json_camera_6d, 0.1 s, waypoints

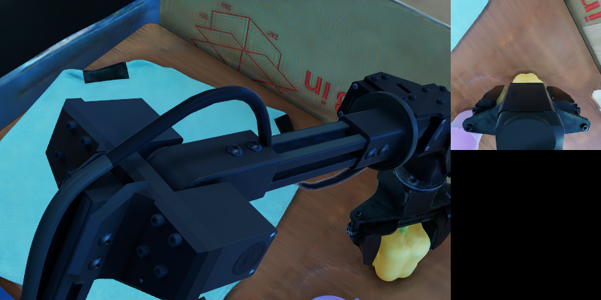R 149 77 639, 0 64 77, 96 -21 18, 51. Camera 581, 0 -64 -77
{"arm": {"position": [0.149, 0.077, 0.639], "rotation": [-0.276, -0.740, 0.613, 0.961, -0.210, 0.179], "gripper": 0.051}}

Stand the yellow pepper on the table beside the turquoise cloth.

{"arm": {"position": [0.149, 0.057, 0.615], "rotation": [-0.274, -0.742, 0.612, 0.962, -0.209, 0.177], "gripper": 0.052}}
